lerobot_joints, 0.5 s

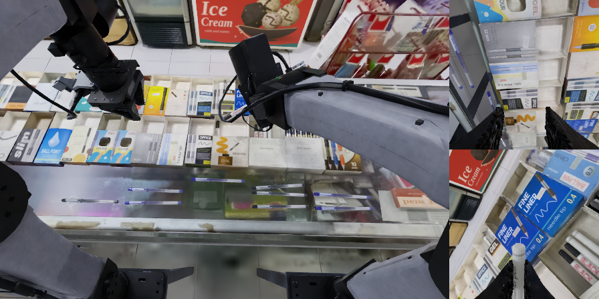R joints 30 101 68 -22 24 83, 418 -75 127, 66 -11 -74, -68 -51 -53, 11. L joints -1 105 97 -80 8 -86, 346 203 170, 1 -13 -99, 99 -10 3, 39. Camera 57 7 558, 45 1 -89, 2 -100 0
{"right_j1.pos": 29.6, "right_j2.pos": 100.7, "right_j3.pos": 68.4, "right_j4.pos": -22.0, "right_j5.pos": 24.4, "right_j6.pos": 82.8, "right_grip.pos": 12, "left_j1.pos": -0.9, "left_j2.pos": 105.5, "left_j3.pos": 97.2, "left_j4.pos": -80.4, "left_j5.pos": 7.7, "left_j6.pos": -85.5, "left_grip.pos": 41}

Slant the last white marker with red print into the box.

{"right_j1.pos": 25.6, "right_j2.pos": 102.8, "right_j3.pos": 71.8, "right_j4.pos": -23.6, "right_j5.pos": 22.8, "right_j6.pos": 55.3, "right_grip.pos": 1, "left_j1.pos": -0.8, "left_j2.pos": 103.7, "left_j3.pos": 96.9, "left_j4.pos": -82.0, "left_j5.pos": 7.7, "left_j6.pos": -83.9, "left_grip.pos": 42}
